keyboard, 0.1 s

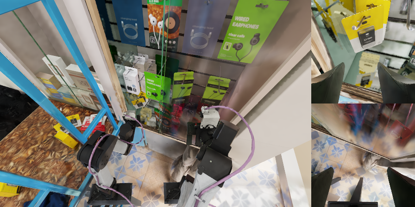R 177 563 274, -3 56 83, 100 1 2, 87. L -158 746 504, 8 -2 100, 100 2 -8, 53. Camera 866, -2 78 62, 100 3 0

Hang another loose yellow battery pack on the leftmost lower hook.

L> a4 r3 s8 k2 z34
